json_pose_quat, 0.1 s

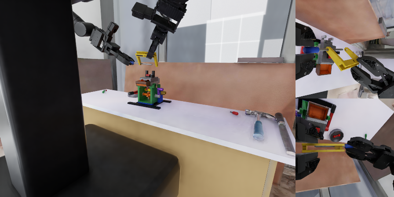R 272 -32 261, 48 67 -57, 69 10 71, 21. L 289 111 214, 20 -80 -56, -97 -22 -4, 16. Camera -368 -459 231, 80 55 -25, 57 -82 0
{"right": {"position": [0.272, -0.032, 0.261], "rotation": [0.023, 0.482, 0.742, 0.465], "gripper": 0.021}, "left": {"position": [0.289, 0.111, 0.214], "rotation": [0.281, 0.685, -0.557, 0.378], "gripper": 0.016}}

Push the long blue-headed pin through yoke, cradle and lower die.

{"right": {"position": [0.274, -0.040, 0.260], "rotation": [0.024, 0.482, 0.742, 0.466], "gripper": 0.000}, "left": {"position": [0.287, 0.122, 0.215], "gripper": 0.000}}
